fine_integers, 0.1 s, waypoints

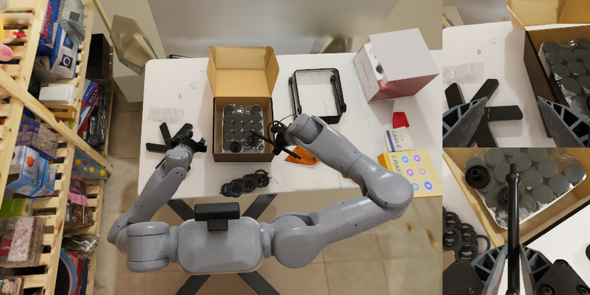R 391 -238 177, 20 27 -94, 81 -59 0, 13. L 429 95 174, 69 -17 -71, -23 -97 0, 64. Camera -29 -16 1314, 34 0 -94, -5 -100 -2
39082,-23807,17658,-26317,-13468,-4527,1320,42934,9450,17437,28014,-3290,11621,6365

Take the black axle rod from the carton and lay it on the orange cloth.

35094,-26819,17865,-25983,-13884,-4573,0,42395,6583,17516,27960,-3299,11851,5502
